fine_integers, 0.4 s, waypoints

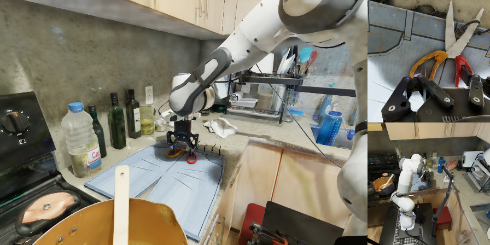R 558 -236 26, 0 0 -100, -97 -26 0, 72. Camera 201 372 432, 47 -81 -34, -86 -51 1
55837,-23591,2566,24881,-19161,-38,7175

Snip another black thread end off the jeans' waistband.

55811,-23276,2721,24852,-19224,-31,7239
